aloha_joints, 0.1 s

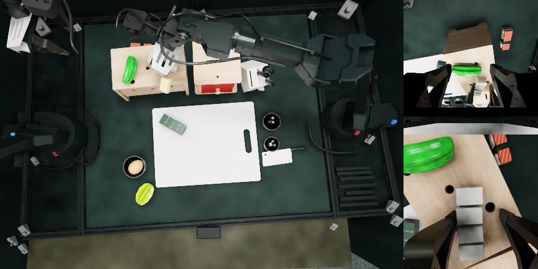R joints -20 38 -38 -2 68 5, 194 113 142, 17 39 -90, 92 -39 0, 55. L joints 77 -25 23 -23 92 87, 199 327 245, -7 -38 -92, 98 -21 1, 55. Camera -120 19 734, 14 -1 -99, -6 -100 0
[1.348, -0.440, 0.394, -0.396, 1.603, 1.513, 0.99, -0.346, 0.655, -0.658, -0.043, 1.185, 0.096, 0.99]

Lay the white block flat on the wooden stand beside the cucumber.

[1.348, -0.440, 0.394, -0.396, 1.603, 1.513, 1.00, -0.333, 0.652, -0.654, -0.039, 1.175, 0.094, 1.00]
